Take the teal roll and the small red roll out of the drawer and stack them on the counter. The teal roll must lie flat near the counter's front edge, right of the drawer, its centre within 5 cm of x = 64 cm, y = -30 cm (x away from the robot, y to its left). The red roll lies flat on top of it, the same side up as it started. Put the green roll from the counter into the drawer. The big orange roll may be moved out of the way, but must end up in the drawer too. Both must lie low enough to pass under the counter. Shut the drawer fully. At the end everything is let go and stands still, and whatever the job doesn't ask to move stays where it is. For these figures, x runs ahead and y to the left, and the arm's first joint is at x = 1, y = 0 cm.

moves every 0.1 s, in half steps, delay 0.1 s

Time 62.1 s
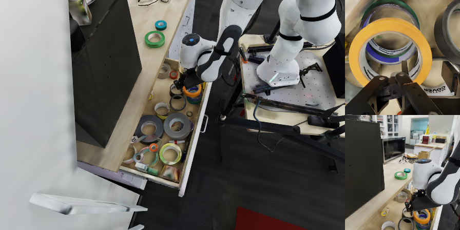C562 R517716406497600501410498455043e583559405

R490456565495552505500
R485476579497552503500
R488488567498542502500
R483494568497542503500
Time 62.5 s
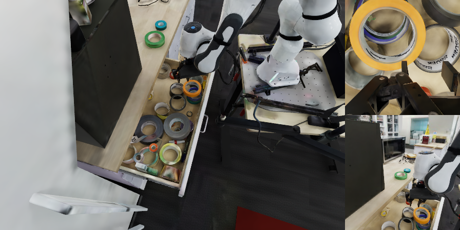C562 R514710416493600501403493478043e586555408

R479498571497544505500
R477500560499538506500
R473504568499540506505
R470506573499542506505
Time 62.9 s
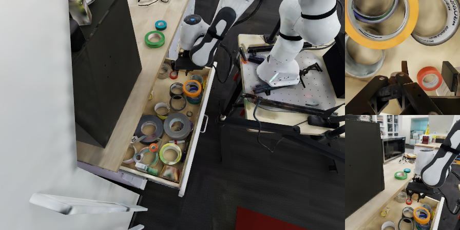C562 R512710427490600501401491497044e585556411

R472506562499536504500
R468520563499536506500
R467530558499536506500
R470530545499530504500
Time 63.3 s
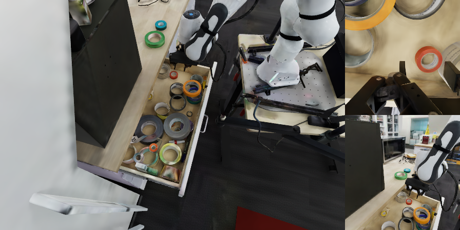C562 R509711437488599502402488514048e582558414

R478542526500520502500
R486546509500512500500
R490546498500506500500
R491542496
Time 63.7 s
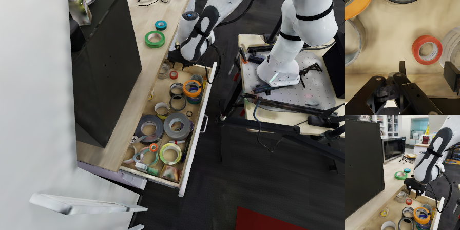C562 R508716442487599503404487524048e577562415

R490534498
R490528500
R489522502
R489520502
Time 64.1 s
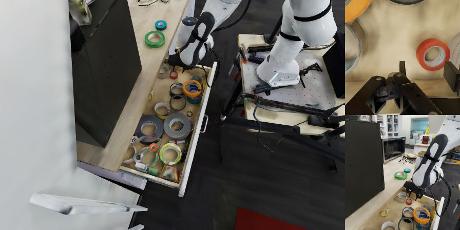C562 R509722442488599504404487525048e573566416

R490518500
R492518500
R492512500
R490508500
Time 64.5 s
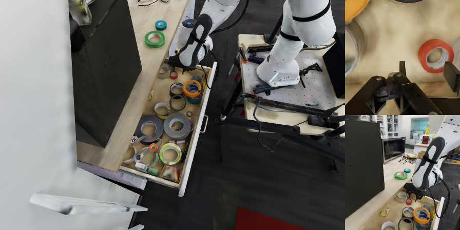C562 R509725442488599504404487525048e572567417

R490502498
R488500497
R490500498
R490500498
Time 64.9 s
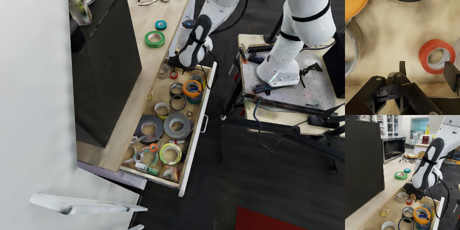C562 R509725442488599504404487525048e571568417

R492500498
R496500499
hold
hold
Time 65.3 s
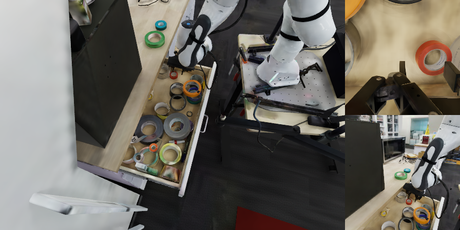C562 R507725442487599504404486525048e571568417

hold
R494516499500500500479
R486534499500500500479
R488544499500500500482
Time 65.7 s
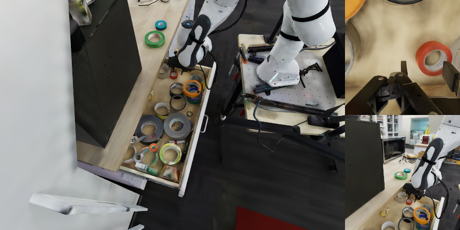C562 R507726442487599503404487525040e570569417

R491548502502500500492
R497540503
R499532504
R502518502
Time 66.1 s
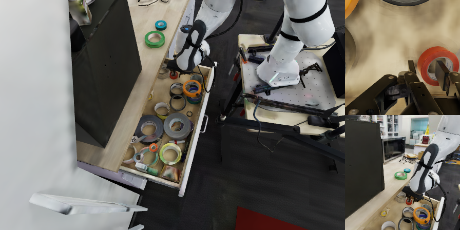C562 R507732442487599503404487525027e567573419

R504506501
hold
hold
hold
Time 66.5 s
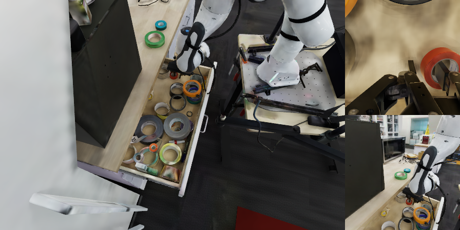C562 R507734442487599503404487525027e566575419

hold
R502496500500500500472
R504498501500500500472
R504498501500500500475
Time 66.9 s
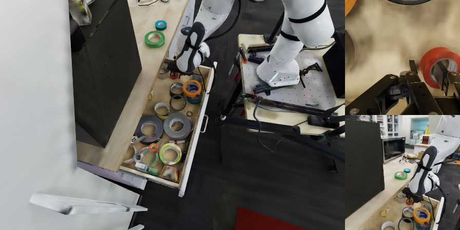C562 R507734442487599504404486525020e566575419

R504498499500500500483
R504498499500500500483
R504498499500500500483
R504498499
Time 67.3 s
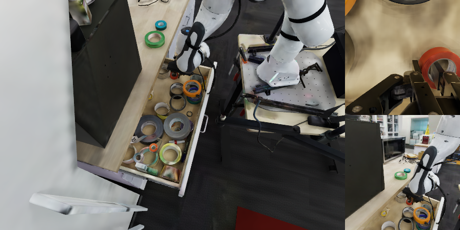C562 R507734442487599504404486525016e566575420

R502498498
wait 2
R511486498
R517474497
R522452492
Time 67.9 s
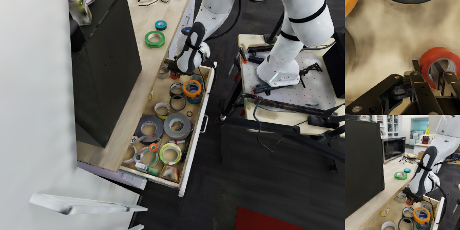C562 R508734442487599504404486525016e566574419

R523430489
R521404488
R522386484
R518360483
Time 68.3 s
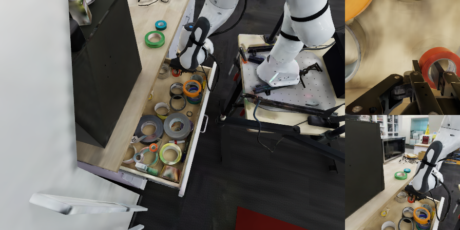C562 R510726442486599505404485524016e571568418

R514342483
R514330483
R516326483494504499490
R510326484494504499490
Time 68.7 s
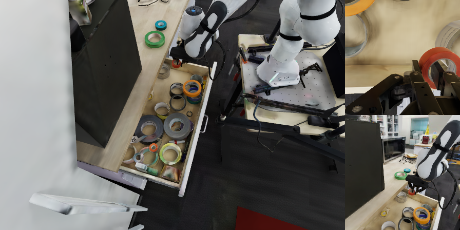C562 R510705443486599506404485522016e586555413

R501330484493504496490
R501378484492506498490
R505426485494506499490
R508466490496504499490
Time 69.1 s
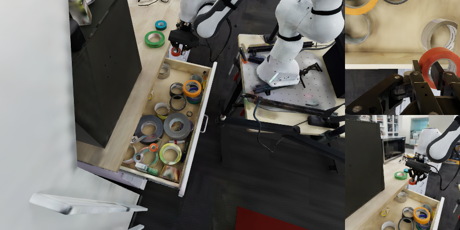C562 R509683442485599504404485523016e603544418

R508490493
R501494496
R496492499
R494492501
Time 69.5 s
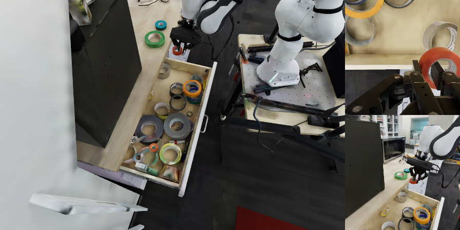C562 R511682441486599502404486524016e607543421

R493492503
R493492505
R493492503
R496496501
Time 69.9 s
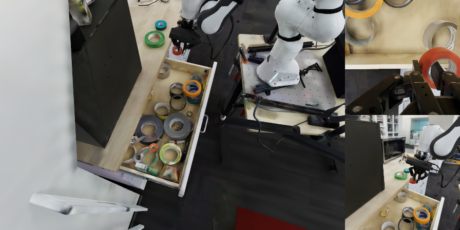C562 R510681441486599503404486524016e607543421

R498498500
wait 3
R495498503e496502499
R486494519502500498490e491504496
R470486543504500499490e480508496
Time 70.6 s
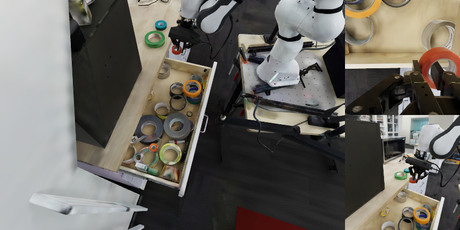C562 R510680441486599503404486525016e607543421

R452480572508500500490e468512495
R439480602513500499490e450520495
R430484624515498495490e433528496
R427492642514496493490e418536503
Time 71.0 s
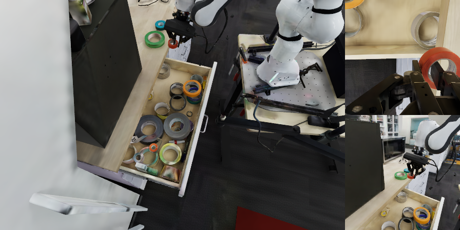C562 R504675450485599505405484526016e605544422

R425502650512494490490e405546512
R428514656509494488490e398552527
R434526658505494487490e394560545
R440536655501496488490e399566560
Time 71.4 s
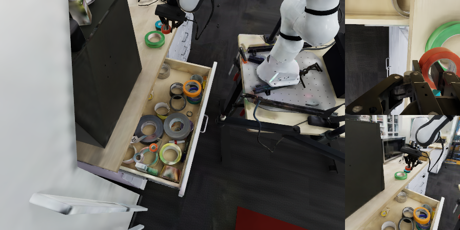C562 R495670472488599510404485525016e597547426

R447544650494496489490e406568576
R455548642490496490490e418570587
R464550631487496493490e431570592
R469548616484496497490e444566590
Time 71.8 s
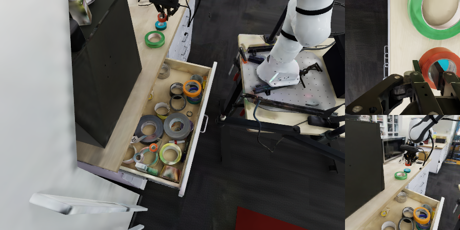C562 R490671495492599510404490525016e588554435

R473548597484498499490e455560585
R477544571485498501490e466554573
R479542542487498501490e472544553
R480540516489496502490e478534536
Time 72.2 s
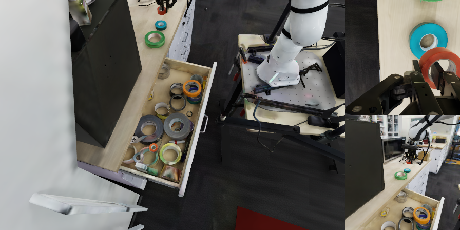C562 R489672511494600507404492526016e584559445

R482538498489496502490
R484536490491496502490
R488536489492496500490
R490536492492496500490
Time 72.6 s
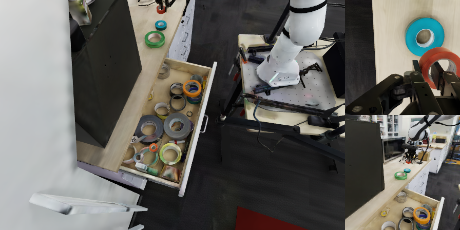C562 R488673513493600506404492526016e583561448

R491536494492496500490
R493532496494498501490
R496524501
R496510501
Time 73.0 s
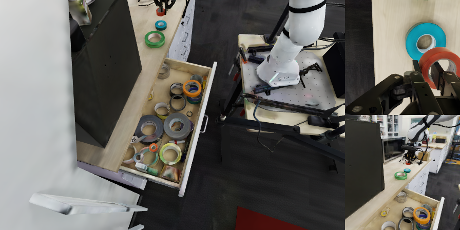C562 R487677512493600503404493525016e582562449

R496500499
R496494499
R498494498
R502496498
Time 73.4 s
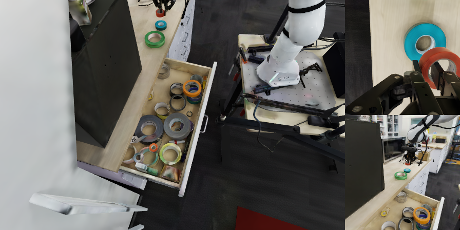C562 R486678513493600502403493525016e581564450

R504498499
R505498497
R505498497
R505498497
R505498497
R504498499
R505498497
R505498497
R504498499
R502498498
hold
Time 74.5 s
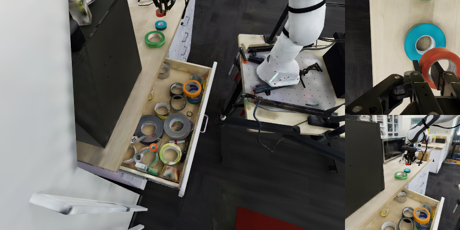C562 R486677512493600502403493525016e581563449

hold
hold
hold
hold
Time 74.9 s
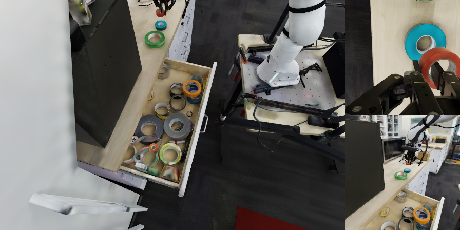C562 R487677512493600502404493525016e581563449

R493520494
R488538487
R489552483
R490562481
R490562488
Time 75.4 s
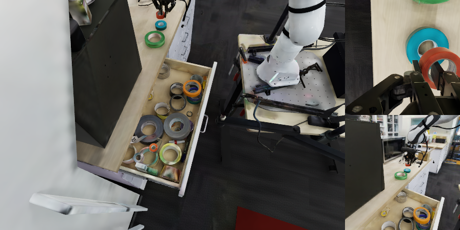C562 R487680510493600502403493524016e581564449

R491556494
R492544498
R492536500
R494524499
